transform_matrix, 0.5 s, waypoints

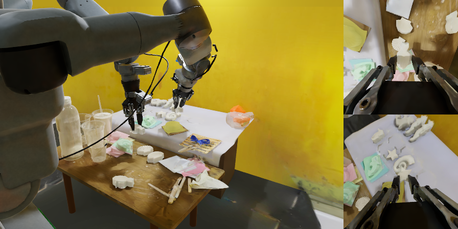R 676 65 125, 18 46 -87, 93 -37 0, 22. L 433 59 110, 1 -12 -99, -99 -15 1, 36. Camera -167 -687 540, 68 63 -37, 68 -73 1
right matrix: 0.319 0.930 0.181 0.676 0.809 -0.367 0.460 0.065 0.494 0.000 -0.869 0.125; gripper: 0.022
left matrix: 0.149 -0.989 0.010 0.433 -0.982 -0.149 -0.115 0.059 0.116 0.008 -0.993 0.110; gripper: 0.036

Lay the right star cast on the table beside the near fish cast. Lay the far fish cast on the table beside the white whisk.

right matrix: 0.319 0.930 0.181 0.676 0.808 -0.367 0.460 0.065 0.495 -0.001 -0.869 0.125; gripper: 0.000
left matrix: 0.107 -0.994 0.006 0.364 -0.988 -0.107 -0.108 0.025 0.108 0.006 -0.994 0.101; gripper: 0.000
